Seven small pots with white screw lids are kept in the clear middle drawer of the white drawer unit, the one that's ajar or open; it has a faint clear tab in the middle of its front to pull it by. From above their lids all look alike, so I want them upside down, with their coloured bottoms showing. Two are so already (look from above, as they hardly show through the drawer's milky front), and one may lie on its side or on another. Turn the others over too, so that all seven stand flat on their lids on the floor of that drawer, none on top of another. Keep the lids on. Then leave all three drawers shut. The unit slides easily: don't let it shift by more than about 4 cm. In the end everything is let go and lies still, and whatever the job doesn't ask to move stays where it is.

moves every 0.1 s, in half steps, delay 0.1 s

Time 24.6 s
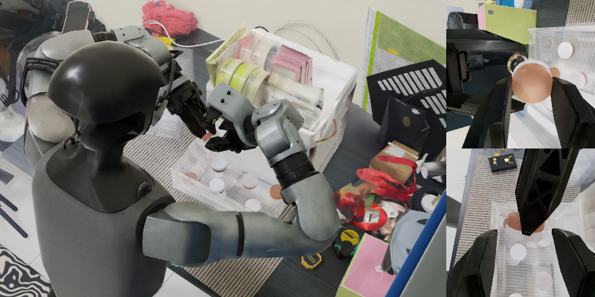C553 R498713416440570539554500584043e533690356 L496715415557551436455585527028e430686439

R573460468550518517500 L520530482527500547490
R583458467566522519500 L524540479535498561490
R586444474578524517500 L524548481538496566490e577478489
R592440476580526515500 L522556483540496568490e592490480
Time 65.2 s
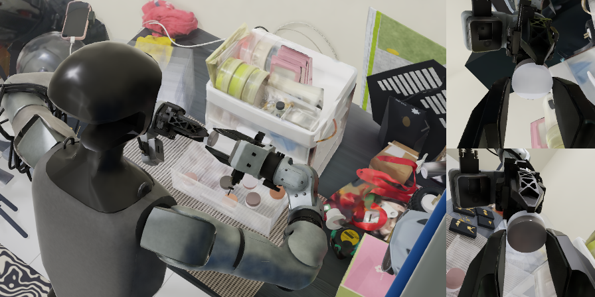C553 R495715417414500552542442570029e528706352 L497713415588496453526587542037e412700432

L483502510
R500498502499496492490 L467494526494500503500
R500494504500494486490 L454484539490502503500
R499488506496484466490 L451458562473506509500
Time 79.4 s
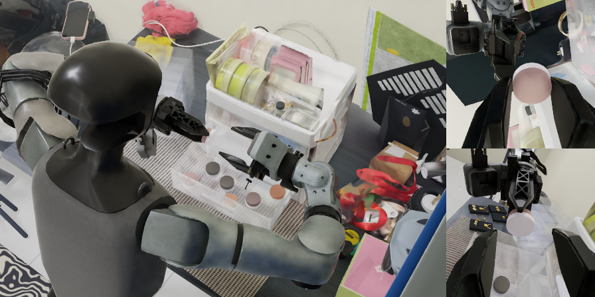C553 R504710412415508552545463581043e533693348 L496716416586516452501594534028e415690435

R555458488490500503500 L496530484524488572490
R530480495494500503500 L494532483525488576490
R516492498 L494534485525486576490
R508500501 L494536485523486576490e562498517
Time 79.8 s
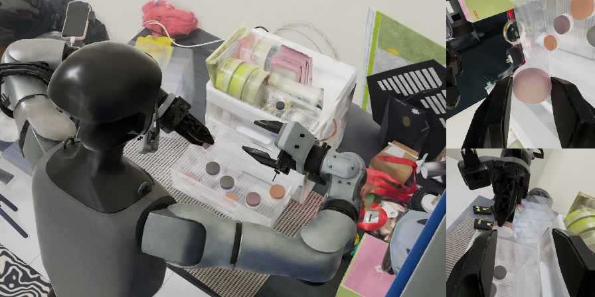C553 R512704410414510550545467583043e534689347 L496720415574558465462578549028e418685436

R504500502 L491538489523484578490e578502517
L491544493525484576490
L494548499528484573490
L490566503528482573490
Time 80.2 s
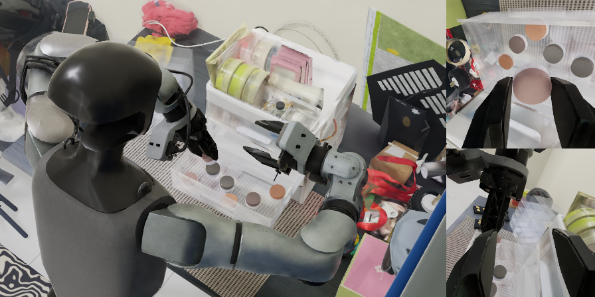C553 R512704410414510550545467583043e534689347 L496727412542589481431545556028e432684439

L491572505530482573490
L491558507524484556490
L493540511519486540490
L495520513510490521490
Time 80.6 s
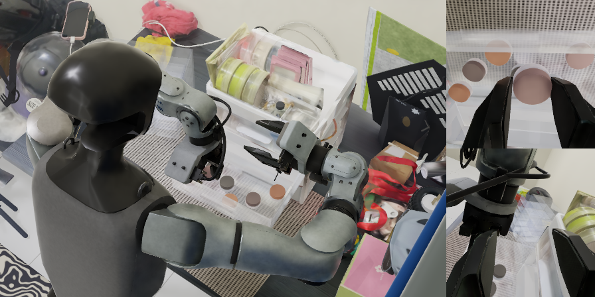C553 R513704410414510551545467583043e534689347 L494738411507600497417507555028e450685436

L501508506503496510490
L500500504
hold
hold
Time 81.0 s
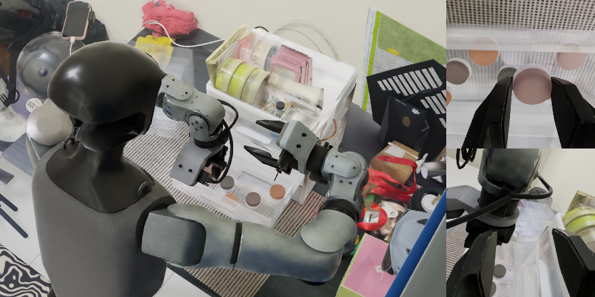C553 R513704410414510551545467583043e534689347 L494740412500600500415500552028e452686435

hold
L502510498
L502522496
L500544496
L500562498
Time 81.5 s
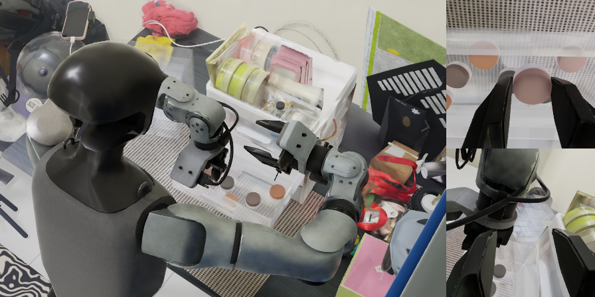C553 R513704410414510551545467583043e534689347 L494742411500600500415500553028e453686435

L498562500e508522495
L500554502e508516495
L498538502
L500524502
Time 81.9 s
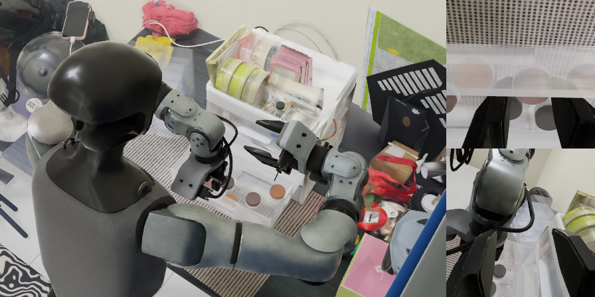C553 R513704410414510551545467583043e534689347 L494751411500600500415500553028e454690434

L496512502
L498504500
L498502500500500500514
L498502500500500500511
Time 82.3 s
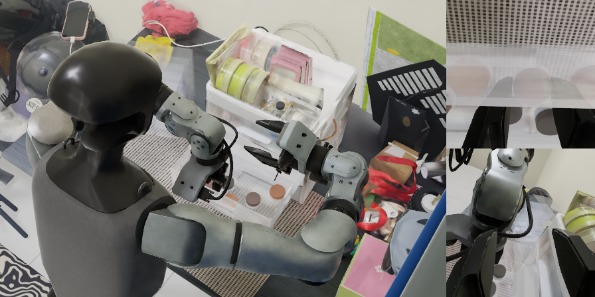C553 R513704410414510551545467583043e534689347 L494752412500600500415500552029e455690434

L498504500500500500507
hold
hold
hold
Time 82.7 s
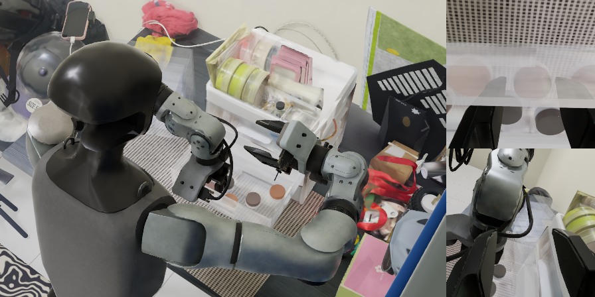C553 R513704410414510551545467583043e534689347 L494752412500600501415500553038e454690434

R502502500506504497500 L498494500
R506504501513506494500 L498484502
R512510501532514484500 L502456500498500498500
R518516500547522475500 L504430498497500494500
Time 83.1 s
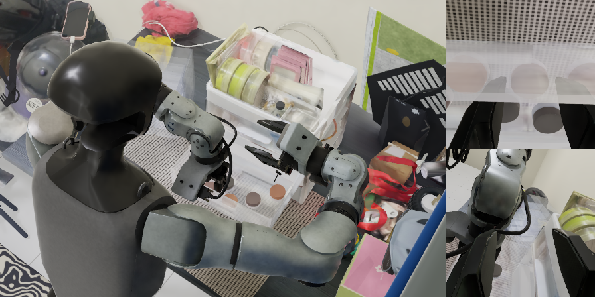C553 R514704411416509554547462580043e534690346 L494751412500600501415500552038e453689434

R515524492559528465493 L510404499490500483500
R511528487564532459493 L514392496483502474500
R491542471559532449489 L518382500476504464504
R473554457550530444493 L522378498473506459500
